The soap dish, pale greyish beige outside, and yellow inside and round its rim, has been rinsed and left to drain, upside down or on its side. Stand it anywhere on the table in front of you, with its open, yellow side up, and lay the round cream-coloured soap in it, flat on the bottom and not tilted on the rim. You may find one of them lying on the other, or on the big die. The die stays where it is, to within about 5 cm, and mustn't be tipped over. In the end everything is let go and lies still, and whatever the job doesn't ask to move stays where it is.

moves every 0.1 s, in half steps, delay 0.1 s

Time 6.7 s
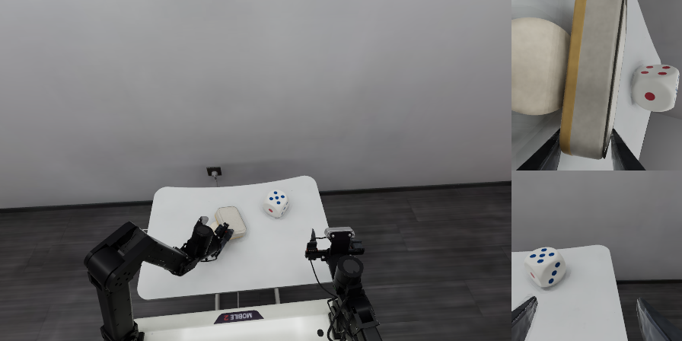C551 R552692342496525597600502504083 L469725354547563562552423538038

L498420502
L498420500500500502465
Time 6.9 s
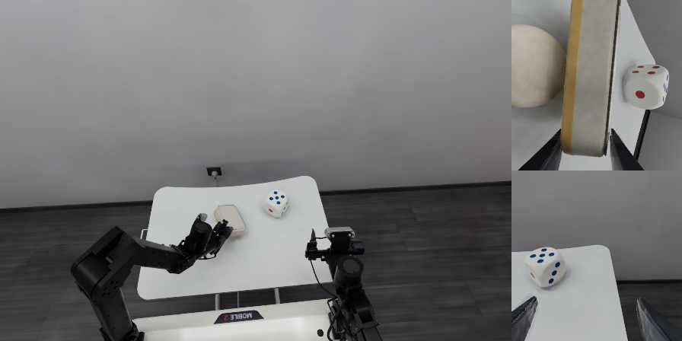C551 R552692342496525597600502504083 L469717354548562563551423537036

L496458498498500504465
L496490498498500504465
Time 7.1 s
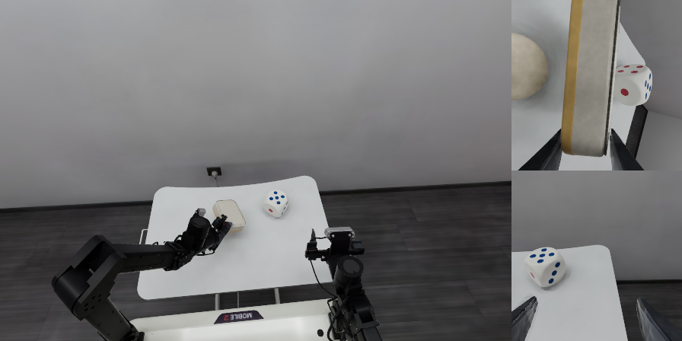C551 R552692342496525597600502504083 L469711354548562562552423537036

L496506498
hold
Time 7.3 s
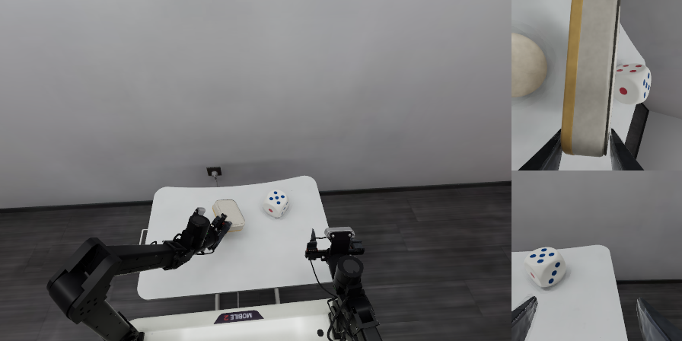C551 R552692342496525597600502504083 L469711354547563562552424538036

hold
hold
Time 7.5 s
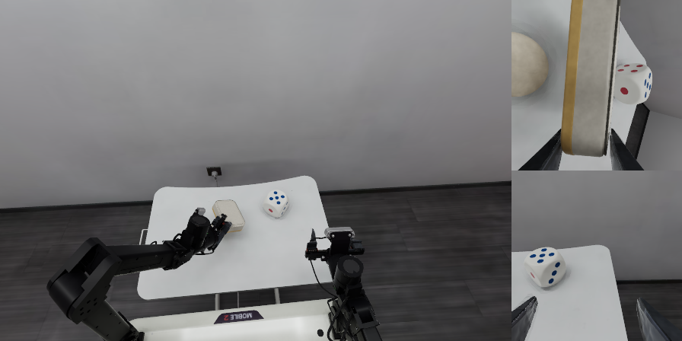C551 R552692342496525597600502504083 L469711354547563562553424538036

L507496495508504503490
L513492487512508503490
L511492491531532529490
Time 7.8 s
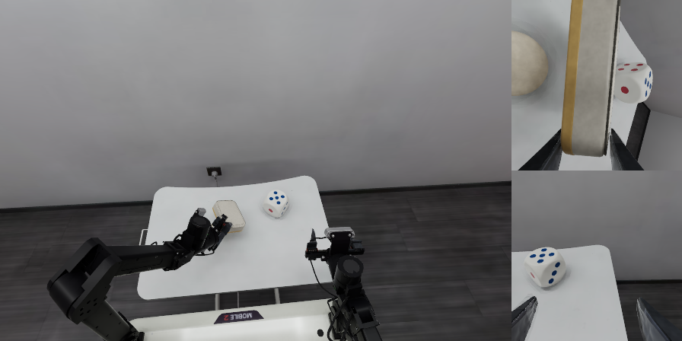C551 R552692342496525597600502504083 L470712352548563562554424535036

L506490501549554555490
L502492504559566572490
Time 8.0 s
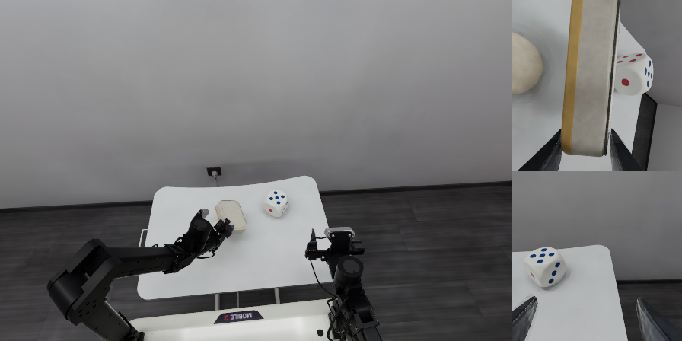C551 R552692342496525597600502504083 L471711352548562562569430516036

L500494504561570577490
L500494504561572577490
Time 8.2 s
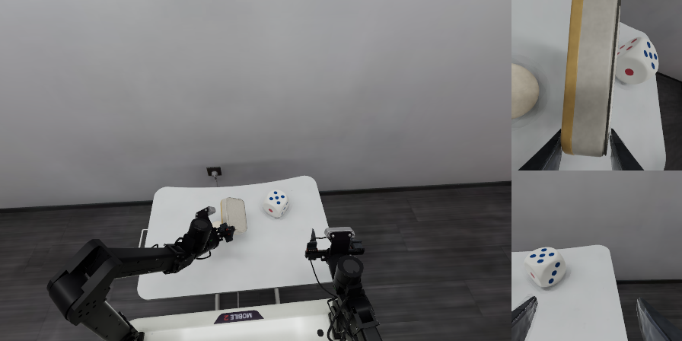C551 R552692342496525597600502504083 L471711352548562562584447488036

L500494504561572577490
L502494504561570577490
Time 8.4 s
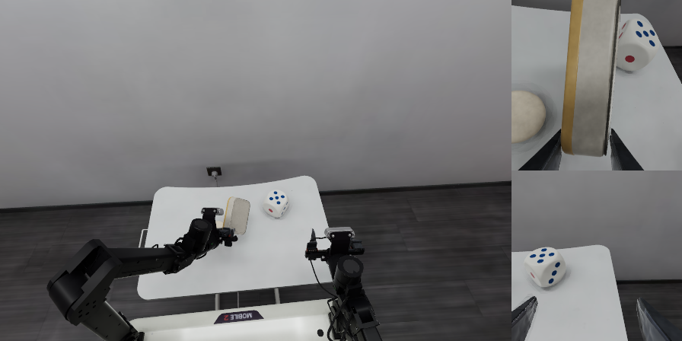C551 R552692342496525597600502504083 L471711352548562562588472460036

L502494504561570577490
L502494504561572577490
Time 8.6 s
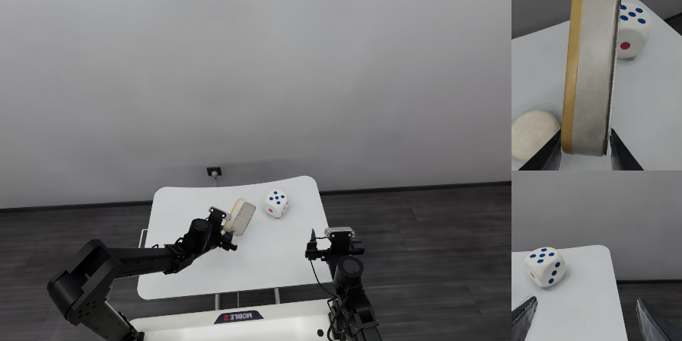C551 R552692342496525597600502504083 L472711351547562563579501439036

L502494504559572576490
L502494504559572574490
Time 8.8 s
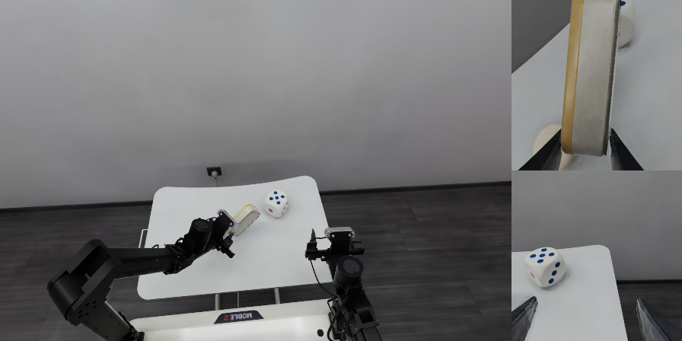C551 R552692342496525597600502504083 L472711351547562563553537424036

L502494502559572574490
L518502486553554554490
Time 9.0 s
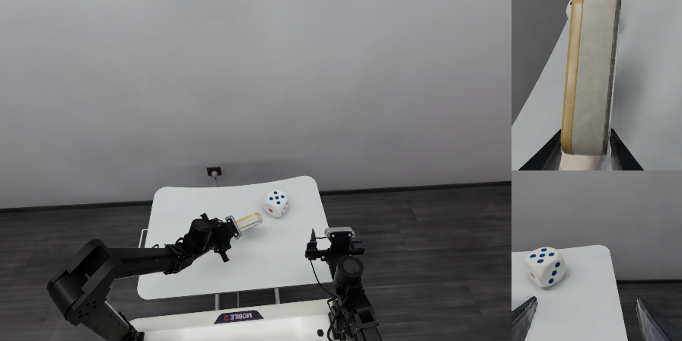C551 R552692342496525597600502504083 L472711351546562563532554422036

L533508469545536531490
L542512462538526518490
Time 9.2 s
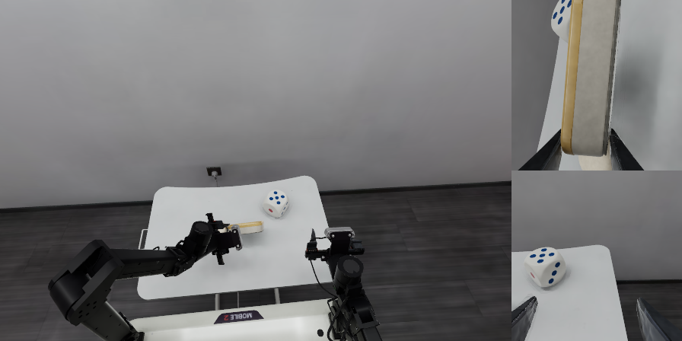C551 R552692342496525597600502504083 L475713347548559565514568428036

L539506470537522512490
L526498485525514507490
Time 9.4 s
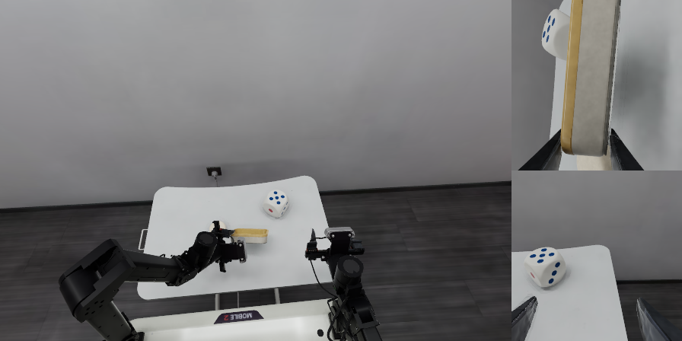C551 R552692342496525597600502504083 L478715343550555567505575434036

L519504492522510504490
L515514493520508504490
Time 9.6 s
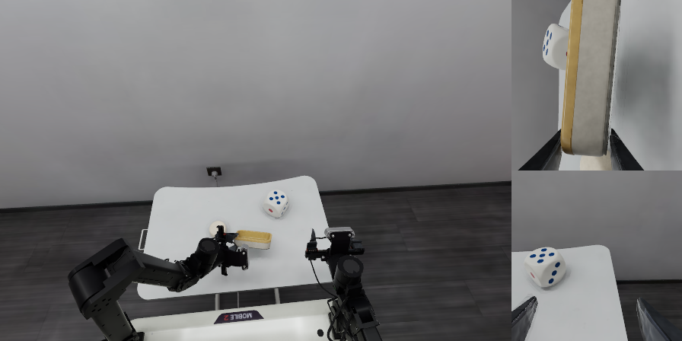C551 R552692342496525597600502504083 L480716342552551568500580440036

L513520489518510504490
L513510493516508502490
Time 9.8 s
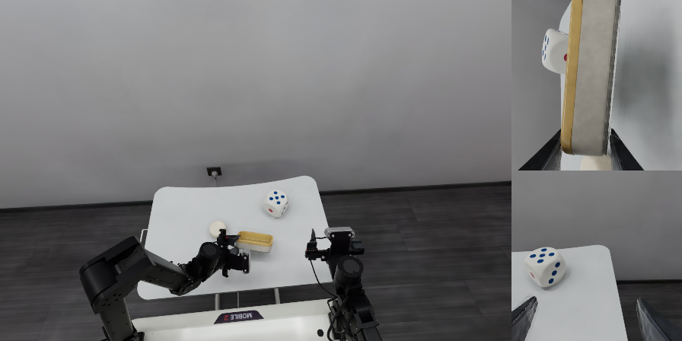C551 R552692342496525597600502504083 L481719341553550569497582443036

L508506499512504499490
L504508500508502499490
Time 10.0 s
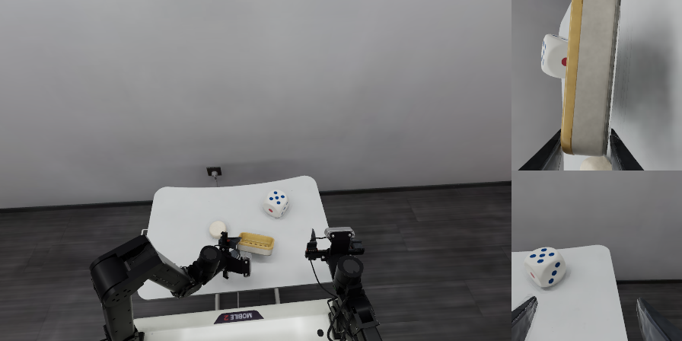C551 R552692342496525597600502504083 L482720340554548570495584446036

L500510502
L502510500
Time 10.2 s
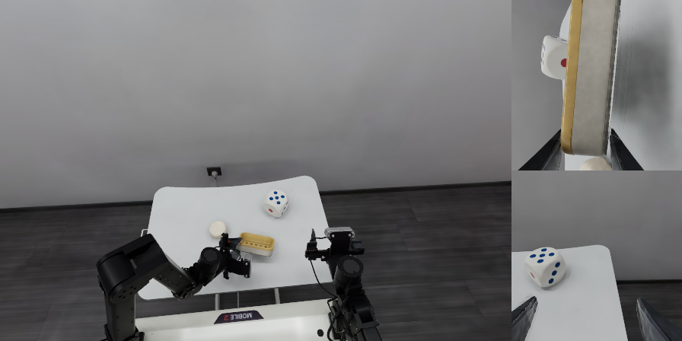C551 R552692342496525597600502504083 L482721340554547570495585447036

L502510500504500498490
L500508502
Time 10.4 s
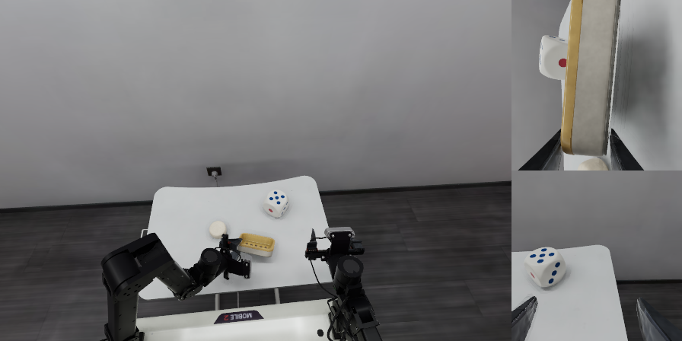C551 R552692342496525597600502504083 L482723340554547570494585448036

hold
hold
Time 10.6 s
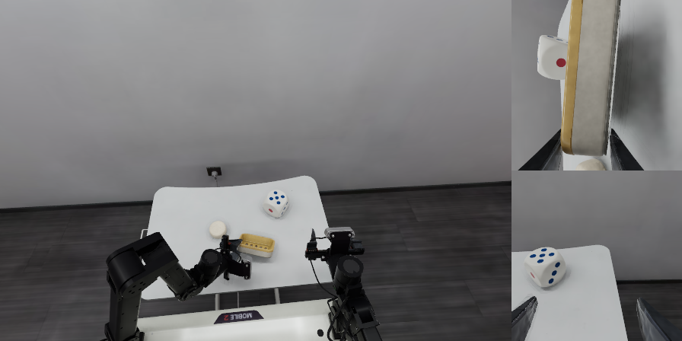C551 R552692342496525597600502504083 L482723340554546570494585448036

hold
hold
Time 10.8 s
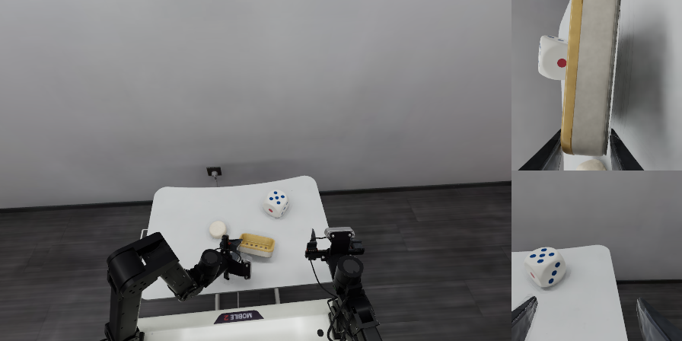C551 R552692342496525597600502504083 L482723340554546571495586449036

hold
hold
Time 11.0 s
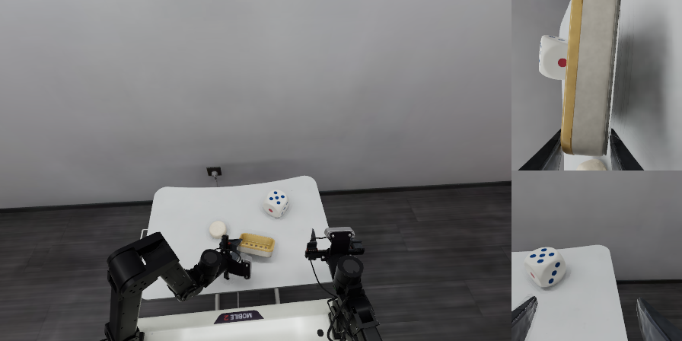C551 R552692342496525597600502504083 L482723340554546571495586449036

hold
L502500500499504508514
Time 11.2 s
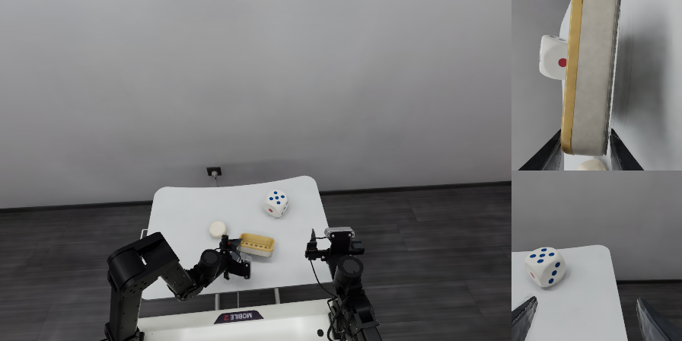C551 R552692342496525597600502504083 L482723340554546571494586449037

L506500503498508516514
L508500501498512524537
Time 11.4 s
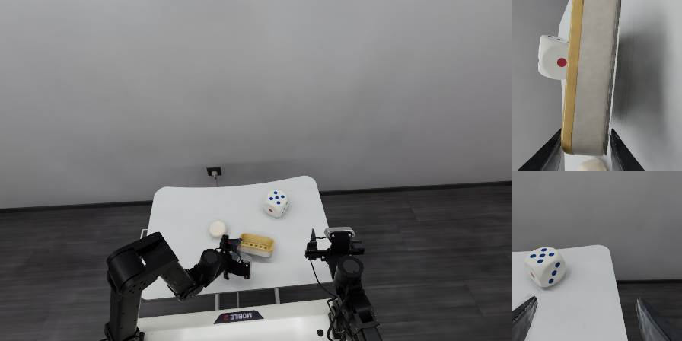C551 R552692342496525597600502504083 L482722341553548570489585449054

L508504497497514528527
L507518493495516530522
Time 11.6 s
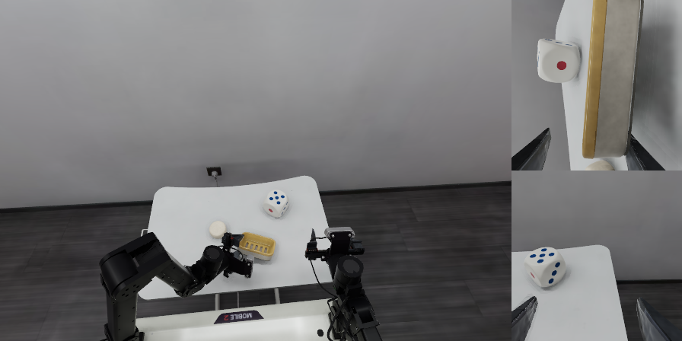C551 R552692342496525597600502504083 L483722342552551568483585449073

L509528489495516530509
L507530487495514528505
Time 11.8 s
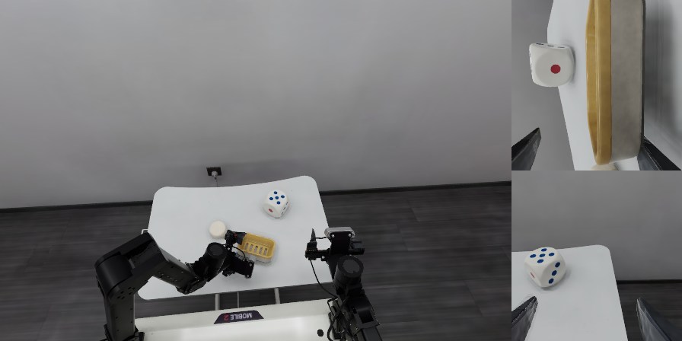C551 R552692342496525597600502504083 L484724341550557565472582450082

L505528486496512524500
L496524483496508518500
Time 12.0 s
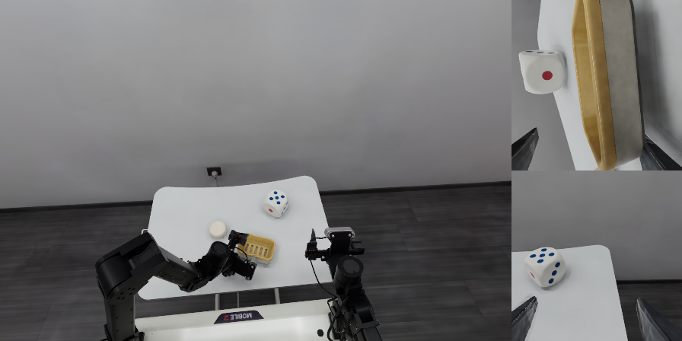C551 R552692342496525597600502504083 L485725340549560563467580450082

L488518479499504514500
L479512470499502510500
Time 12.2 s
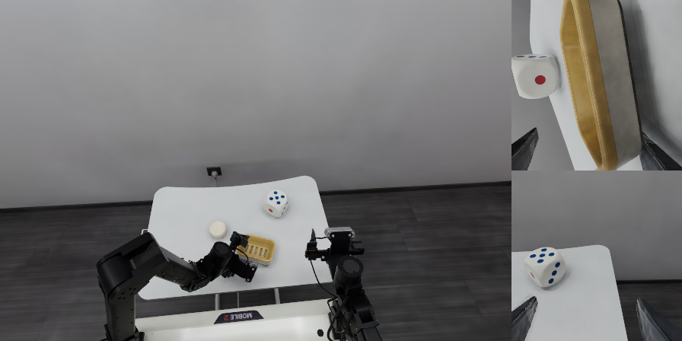C551 R552692342496525597600502504083 L483728338548563562462578450082

L472506463
L480470480495504512500
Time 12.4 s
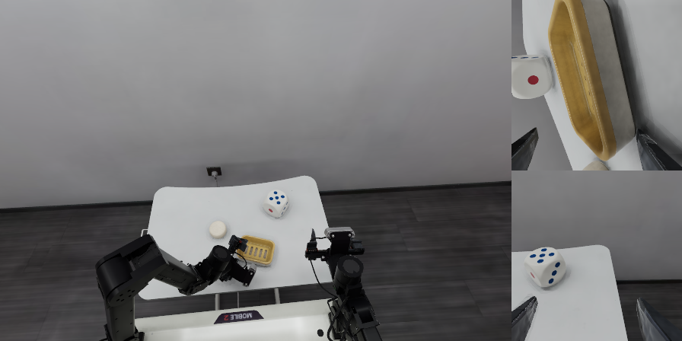C551 R552692342496525597600502504083 L481728335547564561461577450082

L490440497490508519500
L483448512483514528500
